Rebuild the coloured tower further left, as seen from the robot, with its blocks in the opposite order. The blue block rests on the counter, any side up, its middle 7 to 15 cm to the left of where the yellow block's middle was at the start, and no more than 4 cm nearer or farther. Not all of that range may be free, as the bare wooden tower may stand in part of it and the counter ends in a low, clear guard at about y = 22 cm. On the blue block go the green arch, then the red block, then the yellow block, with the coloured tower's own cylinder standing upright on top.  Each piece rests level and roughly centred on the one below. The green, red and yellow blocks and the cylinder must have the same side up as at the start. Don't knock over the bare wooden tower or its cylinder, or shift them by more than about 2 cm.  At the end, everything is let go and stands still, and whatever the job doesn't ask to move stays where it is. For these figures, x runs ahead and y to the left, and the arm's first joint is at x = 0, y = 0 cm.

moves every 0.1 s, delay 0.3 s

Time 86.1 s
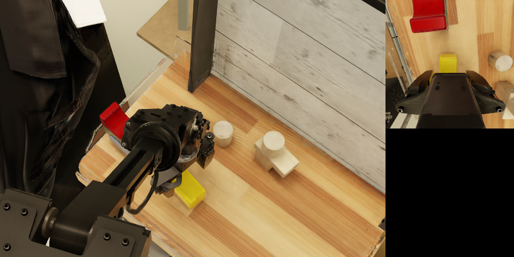C566 R500680313502600496427499431051

hold
hold
hold
hold
R499503500
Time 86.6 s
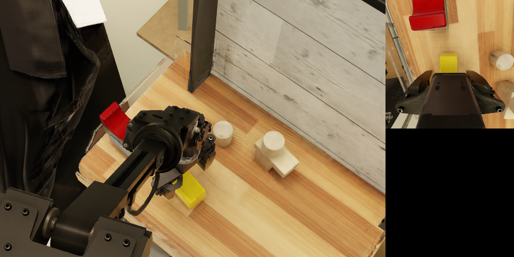C566 R501680312502600496427499432051

R499506500
R499508500
R499508500
R498508500
R498508499
R499508499
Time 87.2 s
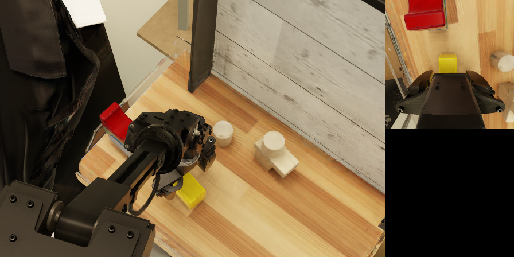C566 R501682312502600497426499432051

R499508500
R499508500
R499505499
R498502499
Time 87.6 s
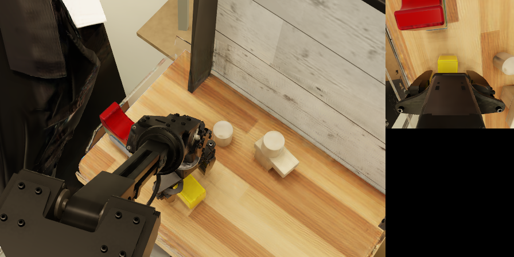C566 R501685312502600497426499432051

hold
hold
hold
R499500501500499500469
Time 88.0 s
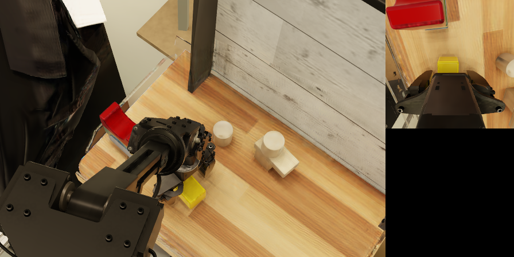C566 R501687312501600496426499432051

R500500501500499500469
R500501500500500500480
R500500500500500500491
R500500500500500500492
R500500500500500500492
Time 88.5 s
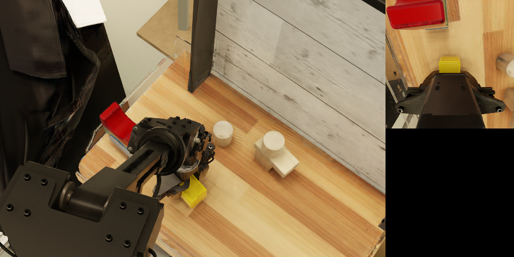C566 R501687312501600496426499432028

R500489500
R500478500
R498462501500499500490
R498450504502497499490
R494445510503494499490
R489444513502492499490
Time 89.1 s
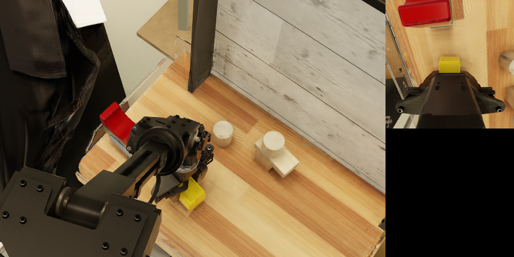C566 R500684310500600493427495432028

R480459517502493499490
R475474520502495498490
R475483517500496499490
R476491517500496499490
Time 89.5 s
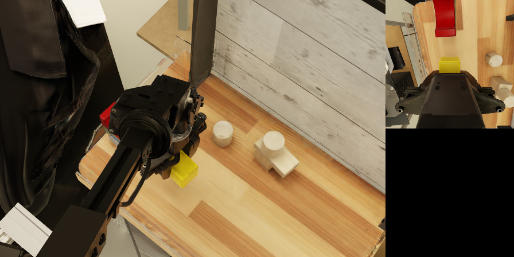C566 R496665314499600494431495428028

R479498515
R481501512
R485501509
R488500508
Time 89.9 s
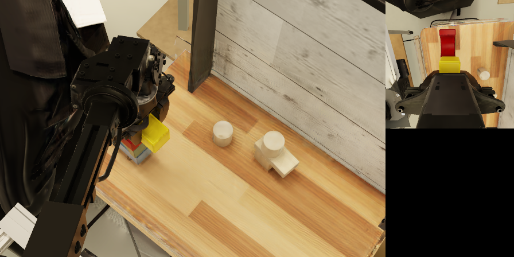C566 R487658322500600498434498425028

R493499505
R496502502
R497504502
R498505502
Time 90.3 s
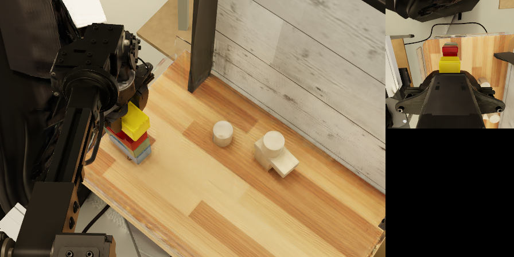C566 R482659326500600497435498424028

R498505502
R498505503
R497505502
R498503501
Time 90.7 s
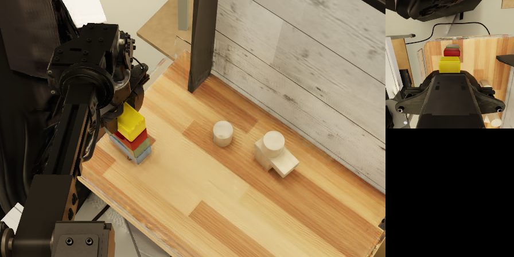C566 R481661326500600496435497424028

hold
hold
hold
hold
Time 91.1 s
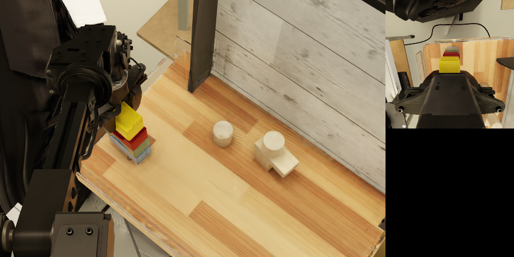C566 R480662327500600496435497424028

R501502501
R502505500
R502506500
R502507499
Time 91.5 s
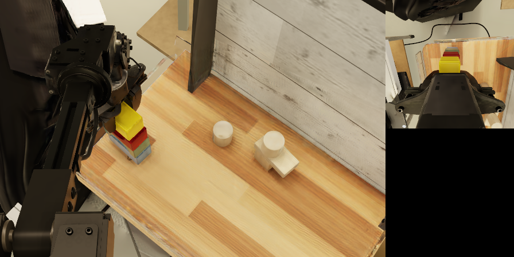C566 R480663327500600497435498424028

R502505499
R501503498
hold
hold
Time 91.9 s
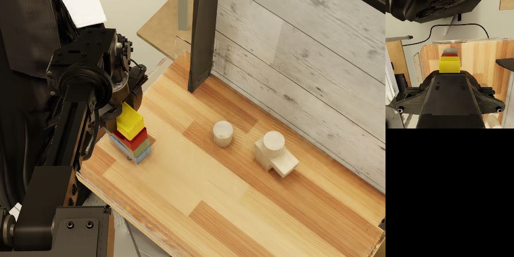C566 R480664328501600497435498424028

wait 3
R501500500500500500524
R501499500500500500524
R501499500500500500517
hold
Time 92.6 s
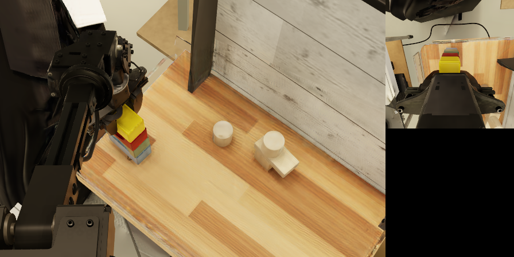C566 R480665327501600497435498424031

R500489500
R500478500
R504463500
R508451503
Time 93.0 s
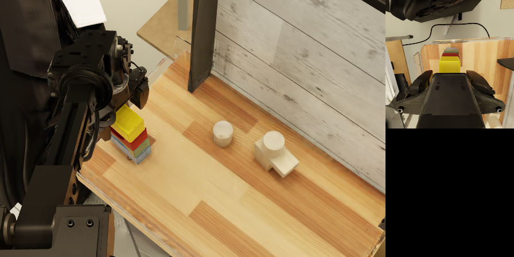C566 R480665327501600497435498424051

R521471505
R533497506
R532507504
R530514504
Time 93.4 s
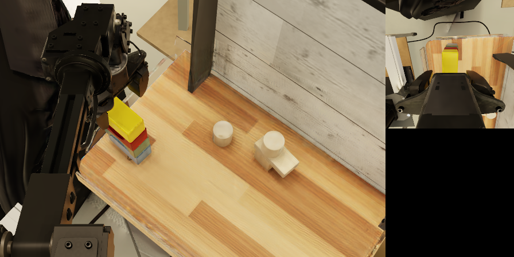C566 R482654327501600495436497424051

R529520506
R529522504
R529523503
R529524504
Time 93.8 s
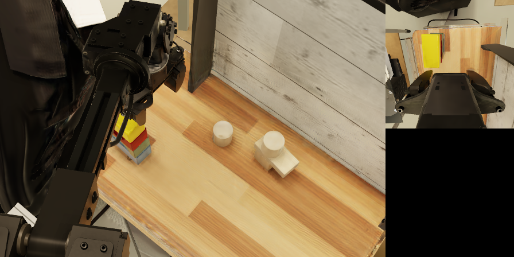C566 R493656328501600497436498423051

R528525504
R523524503
R519521503
R515518503
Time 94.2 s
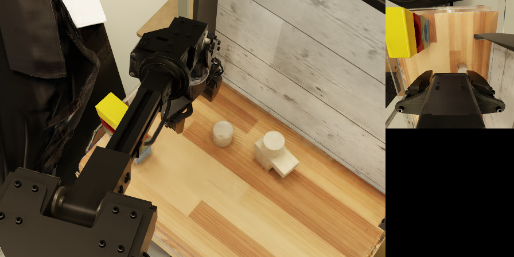C566 R504665329502600496436498423051

R511515503
R509511503
R505510502
R503508502
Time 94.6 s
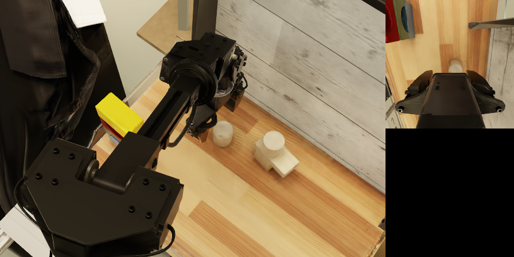C566 R511673330502600495436498424051

R502507502
R501508501
R501508501
R501508501
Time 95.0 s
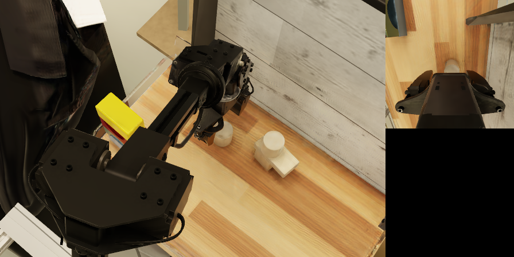C566 R513677330502600496436498424051

R501505500
R501502500
hold
hold
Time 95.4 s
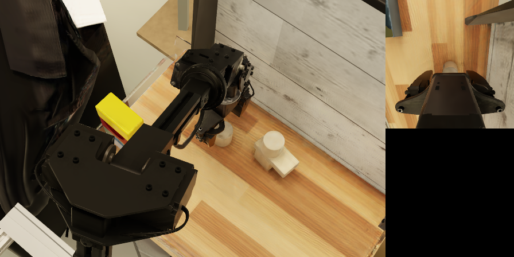C566 R514680331503600496436499424051

hold
hold
hold
hold
hold
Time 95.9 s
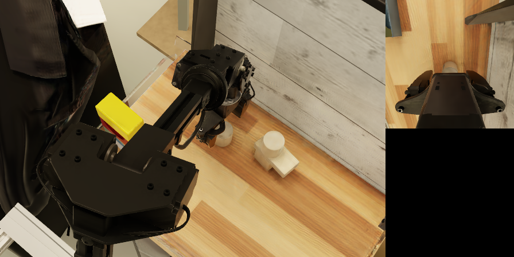C566 R514680331502600496435498424051

hold
R500503500
R500506500
R500508500
R500505500
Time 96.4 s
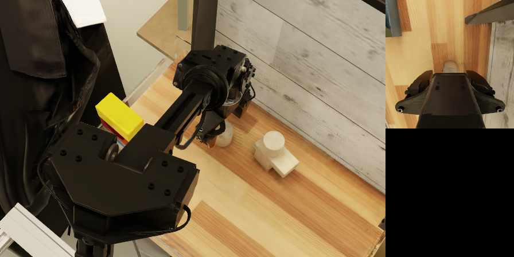C566 R514680331502600497435498424051

R500505500
R500506500
R500508500
R500505499
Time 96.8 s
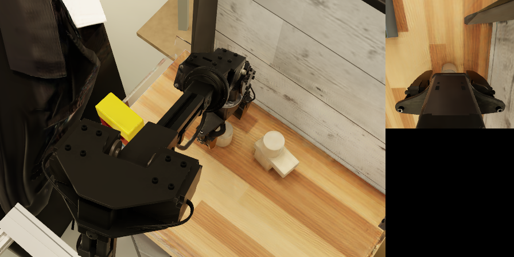C566 R514682331502600497435499424051

R500506498
R500506499
R499508498
R499506498
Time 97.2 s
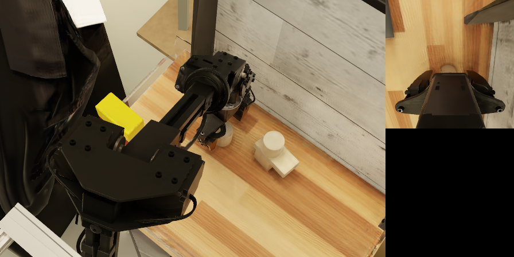C566 R514684332502600497435499424051

R499503498
hold
hold
hold
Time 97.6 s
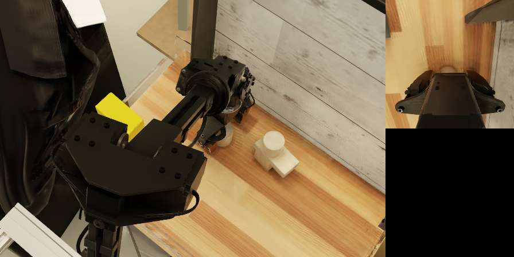C566 R514687332502600497435499424051

R499500499499500500469
R500500500500500500469
R500500499500500500480
R500501499499500500492
R500500500500500500492
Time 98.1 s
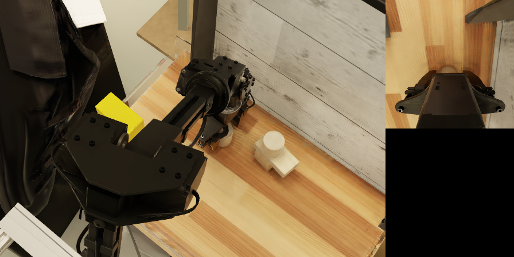C566 R514687332502600497435499424033

R500500500500500500492
R499490499
R499478500
R497463500
R495450501
R486445501
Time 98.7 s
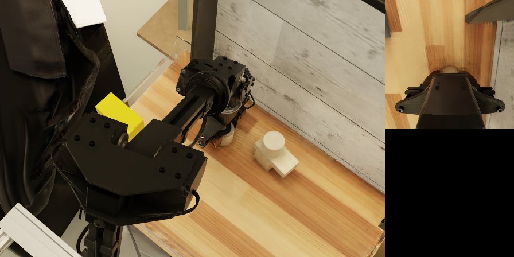C566 R514686331501600496435498424027

R479447501
R467454500
R458461498
R458470497
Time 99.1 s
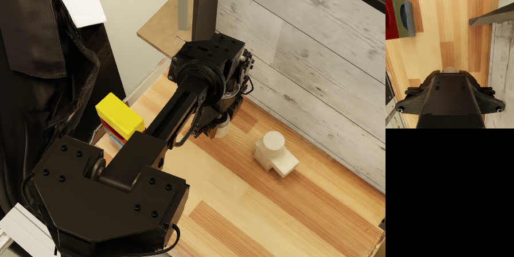C566 R510671329499600493434494425027

R462475497501498499490
R467480495
R470486496
R473491496
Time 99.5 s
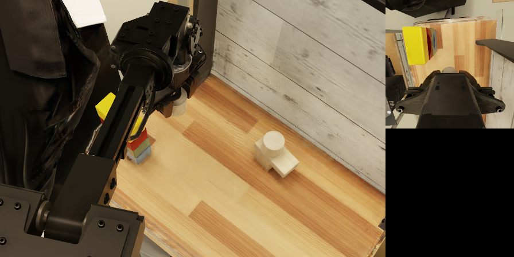C566 R496657330500600496433497426027

R477494496
R482495496
R486496496
R492500497
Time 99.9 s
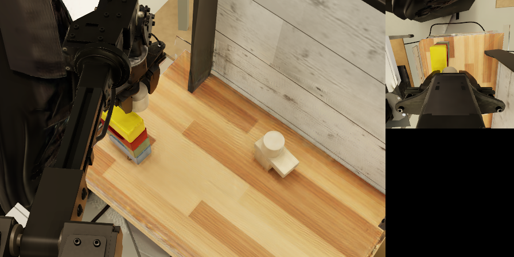C566 R485653329499600496433497425027

R496504498
R498505499
R498505499
R498506500
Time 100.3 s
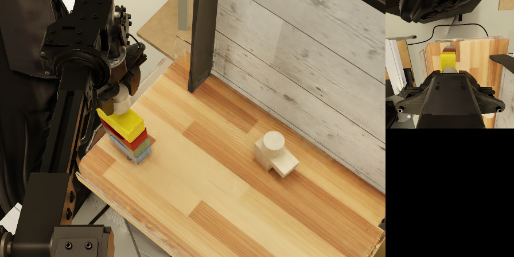C566 R480653328499600495434496425027

R499506501
R499503501
hold
hold
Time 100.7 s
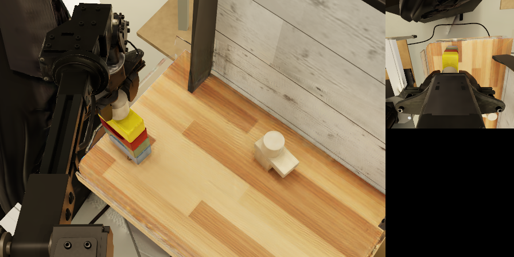C566 R480655327500600495434496425027

hold
hold
hold
hold
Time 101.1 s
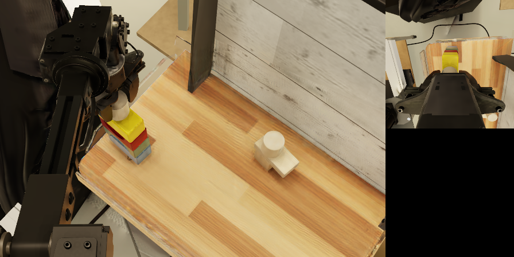C566 R480656327500600496434497425027

hold
R500503500
R501505499
R501506499
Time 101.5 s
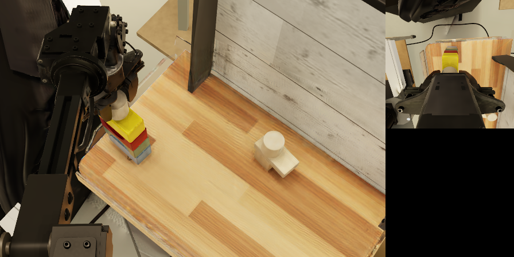C566 R479656327500600496434497425027

R501507500
R500504500
R500502499
hold
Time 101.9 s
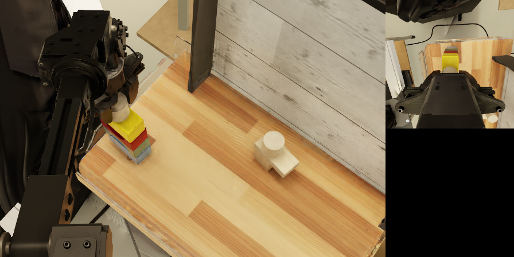C566 R480657327500600497434498425027

hold
hold
R500501501500499500525
R500500501500499500525
R500500500500500500517
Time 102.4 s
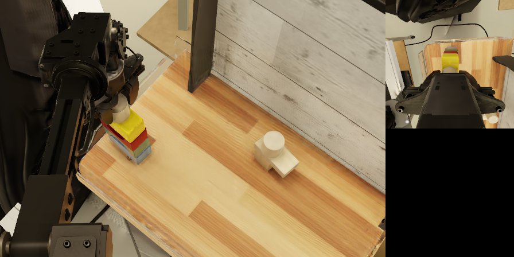C566 R480657327500600497434498425027

hold
R500490500
R500481500
R500473499
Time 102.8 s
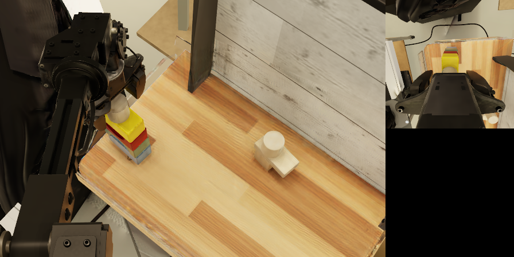C566 R480658327500600497434498425050

R500468501
R501475496
R501485492
R501492489
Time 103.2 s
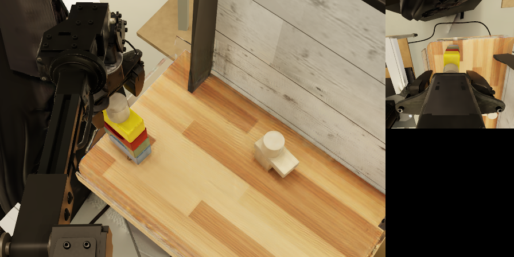C566 R479653327500600494434496425051

R501493490
R501494490
R500494491
R500495491
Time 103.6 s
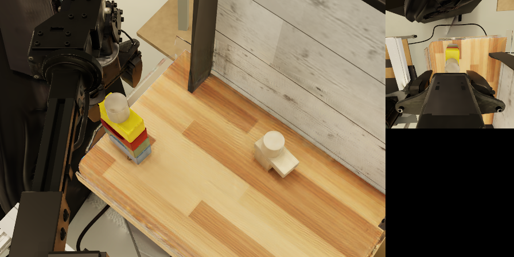C566 R479647326500600497435498424051

R501495491
R501496494
R500497496
R500498497
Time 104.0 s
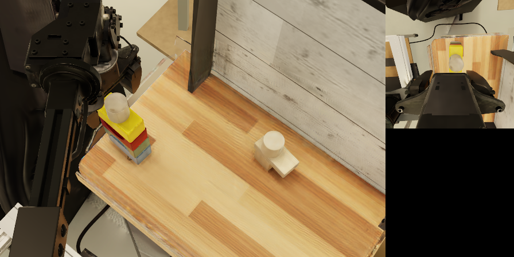C566 R479646323500600497435498424051

R500498497
R500498497
R500498497
R500499498
hold
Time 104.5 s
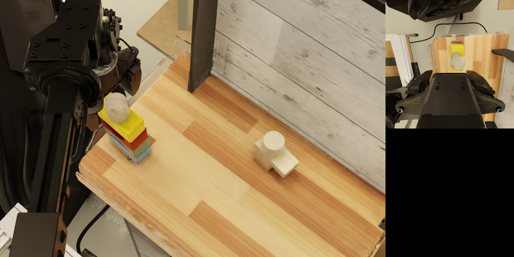C566 R479646322500600497435498424051

hold
hold
hold
hold
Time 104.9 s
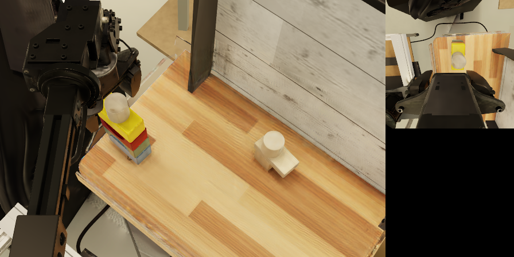C566 R479645322500600496434497425051

hold
hold
hold
hold
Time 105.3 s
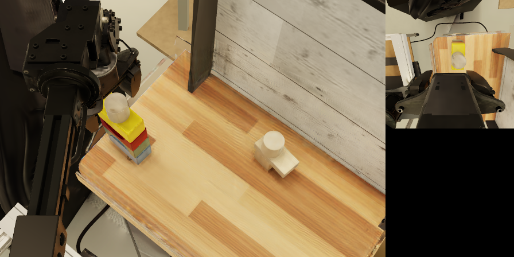C566 R479645322500600496434497425051

hold
hold
hold
hold
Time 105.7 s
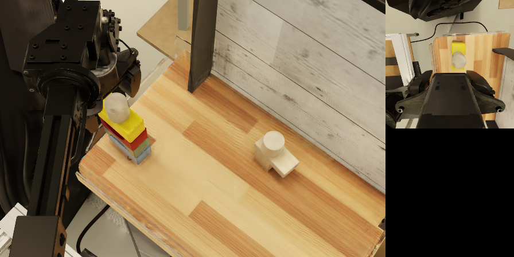C566 R479645322500600496434497425051

done
